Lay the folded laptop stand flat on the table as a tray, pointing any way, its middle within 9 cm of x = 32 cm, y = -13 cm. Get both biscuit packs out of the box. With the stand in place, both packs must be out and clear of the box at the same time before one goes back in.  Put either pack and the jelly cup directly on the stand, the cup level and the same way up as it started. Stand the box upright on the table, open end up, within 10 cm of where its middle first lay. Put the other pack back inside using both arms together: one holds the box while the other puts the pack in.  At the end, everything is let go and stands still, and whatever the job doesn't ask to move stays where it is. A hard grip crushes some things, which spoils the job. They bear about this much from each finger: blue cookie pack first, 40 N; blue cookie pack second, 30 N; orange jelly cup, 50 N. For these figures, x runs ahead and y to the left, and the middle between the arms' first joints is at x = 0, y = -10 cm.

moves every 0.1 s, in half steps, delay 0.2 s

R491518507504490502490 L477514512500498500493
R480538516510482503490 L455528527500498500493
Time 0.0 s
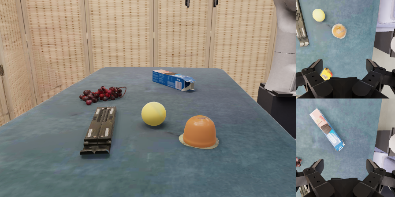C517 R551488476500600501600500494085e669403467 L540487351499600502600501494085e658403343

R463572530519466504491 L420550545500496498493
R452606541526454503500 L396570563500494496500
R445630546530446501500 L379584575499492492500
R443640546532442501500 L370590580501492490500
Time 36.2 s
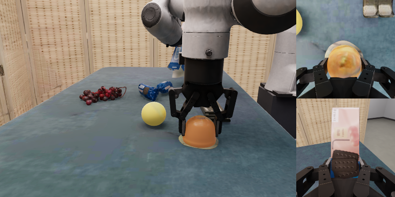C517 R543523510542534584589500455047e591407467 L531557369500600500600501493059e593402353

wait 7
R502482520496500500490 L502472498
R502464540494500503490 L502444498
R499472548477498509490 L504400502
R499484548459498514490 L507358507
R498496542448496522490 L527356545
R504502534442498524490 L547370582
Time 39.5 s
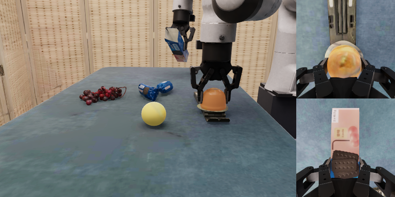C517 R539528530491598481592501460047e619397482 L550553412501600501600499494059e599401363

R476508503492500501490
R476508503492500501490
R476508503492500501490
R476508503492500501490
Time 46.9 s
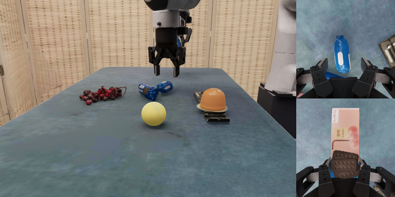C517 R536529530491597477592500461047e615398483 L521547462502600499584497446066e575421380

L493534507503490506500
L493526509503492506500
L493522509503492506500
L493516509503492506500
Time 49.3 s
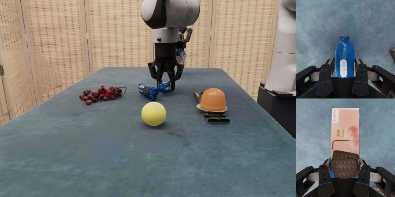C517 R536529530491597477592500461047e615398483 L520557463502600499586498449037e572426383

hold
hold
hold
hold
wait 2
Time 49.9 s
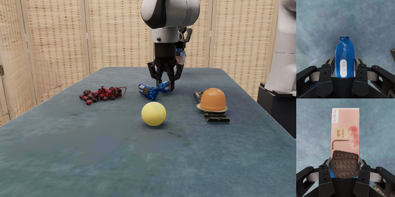C517 R536529530491597477592500461047e615398483 L520557463501600499586499450037e572426383

hold
hold
hold
hold
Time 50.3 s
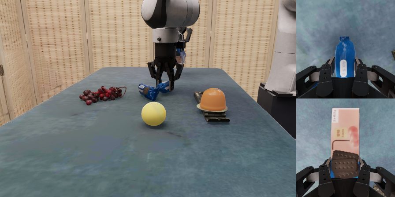C517 R536529530491597477592500461047e615398483 L519557464501600499587499450037e572426384

hold
L502502498
L502502496
L502502496
L504502496
L504502496
L504502496
L504502496
L504502496
L504502496
L504474496
L504446496
L513406489500496500500
L524368479500492500500
L561376449500478498500
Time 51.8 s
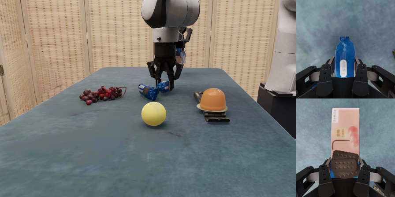C517 R536529530491597477592500461047e615398483 L519556464500600500587500450037e573425383

L596396419498464496500
L624432394497456494500
L636458383497452494500
L636474383500450496500
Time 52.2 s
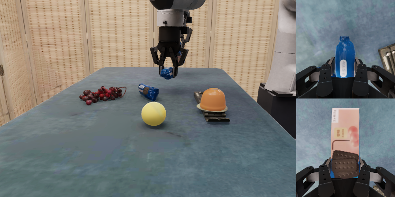C517 R536529530491597477592500461047e615398483 L526542459499600500593501463037e582415378

L635480385502450498500
L608504404502458500500
L586528422500468500500
L553536452500480500500
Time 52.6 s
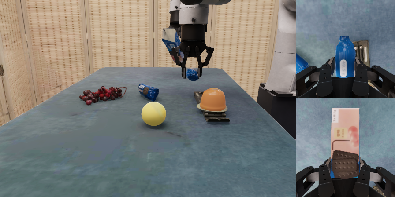C517 R536529530491597477592500461047e615398483 L544543444500600499599500487037e593406372

L530538477502488500500
L509534493
L500534502
L498526504
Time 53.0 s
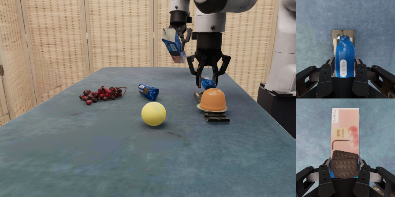C517 R536529530491597477592500461047e615398483 L551549438500600500600500495037e596404370

L498518504
L499508506
L497500506
L495496507
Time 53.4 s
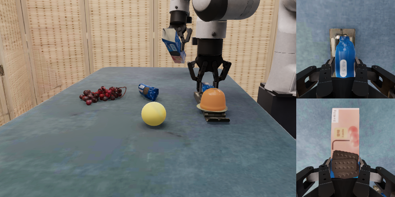C517 R536529530491597477592500461047e615398483 L552553437500600500600500496037e594405372

L495496507
L495496507
L495496507
L495496507
L495496507
L497496506
L496498504
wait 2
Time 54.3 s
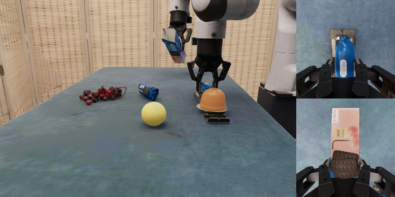C517 R536529530491597477592500461047e615398483 L551552438500600501600500496037e593406372

hold
L500500500498500498529
L500500500498502498529
L500500500498502498529
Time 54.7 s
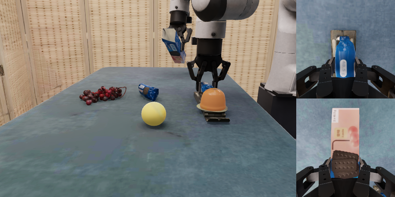C517 R536529530491597477592500461047e615398483 L551552438500600501600500496037e593406372

L502500498498502498517
L502502498498502498505
L502502498
L502502498
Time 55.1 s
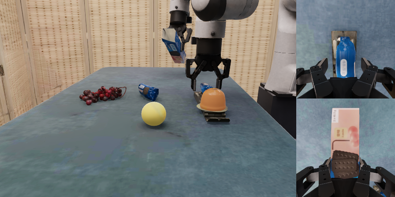C517 R536529530491597477592500461047e615398483 L551552438499600501600501496066e593406372

L502502498
L502502498
L502502498
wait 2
L502472500
L502444500
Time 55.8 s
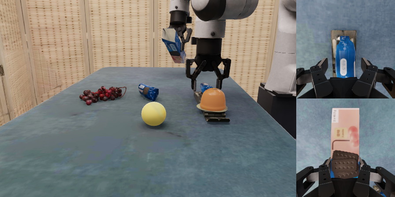C517 R536529530491597477592500461047e615398483 L551552438500600500600500496066e594405372

L498398500504500500500
L494358497508498501500
L471368491524496503500
L450392485539494504500
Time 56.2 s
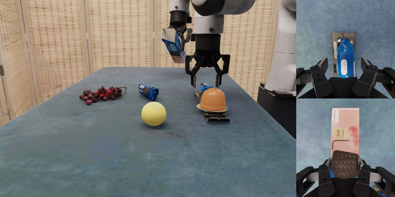C517 R536529530491597477592500461047e615398483 L550545441502600500600498495066e597404370

L437438478547492503500
L431478473551490505500
L429500473553488506500
L429506477553488506500
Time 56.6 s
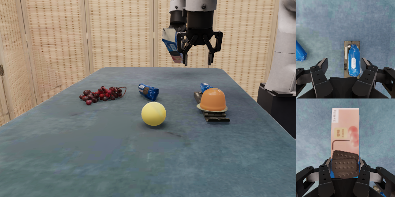C517 R536529530491597477592500461047e615398483 L541531443503597523600498497066e603400364

L428510484551488509500
L423510490551488507500
L413510495549484507500
L408510502551482505500
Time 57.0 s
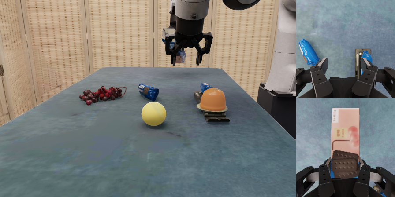C517 R536529530491597477592500461047e615398483 L532531441500586550600499501066e599401362

L416514503541470504500
L426520502528460503500
L444524500514450502500
L458526498504446502500
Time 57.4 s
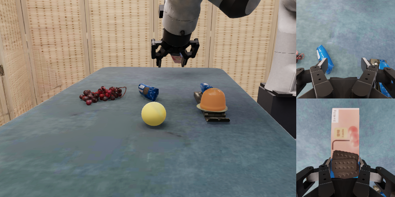C517 R536529530491597477592500461047e615398483 L519532441491572569599500513066e591404362

L465528494498444502500
L469528491494444501500
L475528489492450499500
L476528486492458497500
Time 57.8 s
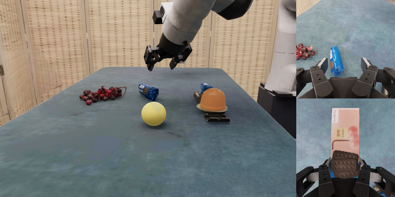C517 R536529530491597477592500461047e615398483 L513534443471568567592499540066e586407364

L484524484492472497500
L492518481492484497500
L498514480492490497500
L502510478492492497500
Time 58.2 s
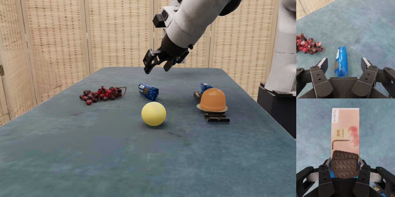C517 R536529530491597477592500461047e615398483 L510537444461568562584499553066e585408367

L504508479492494499500
L506508481492494499500
L506508481492494499500
L506508483492494499500
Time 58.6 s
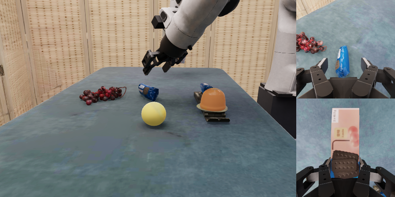C517 R536529530491597477592500461047e615398483 L510537443461568562584499554066e584409368

L506508483492494497500
L506506483492494497500
L506508481492494497500
L506508483492494497500
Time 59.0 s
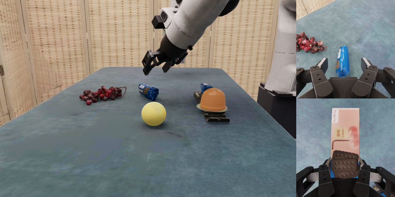C517 R536529530491597477592500461047e615398483 L509537443461568562584499554066e584409368

L506508483494496497500
L506508483494496497500
L499530488494504497500
L489552495492512497500
L486570499494510497500
L484576504496506496500
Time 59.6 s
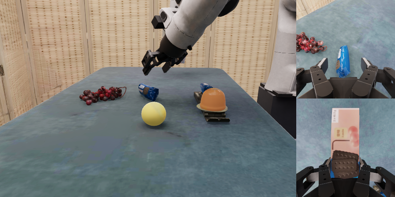C517 R536529530491597477592500461047e615398483 L509538443462569562586501551066e582410368

L486570503
L488558501
L492544501
L496532500
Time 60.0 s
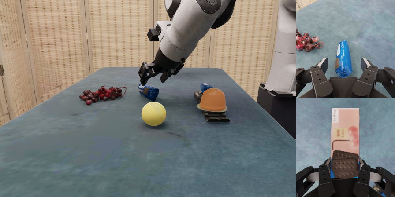C517 R536529530491597477592500461047e615398483 L507548445465570563587499549066e576415371

L498524500
L500516496
L498516496
L497518494
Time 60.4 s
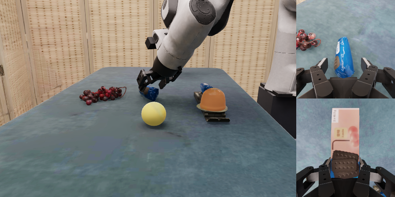C517 R536529530491597477592500461047e615398483 L506552447466570563588500548066e573419373

L497520494
L499520494
L499516494
L499510494
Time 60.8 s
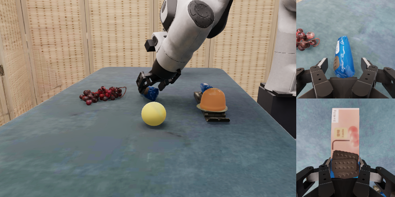C517 R536529530491597477592500461047e615398483 L506554447466570563588500547066e572420374

L501506492
L501504490
L501502490
L501502490
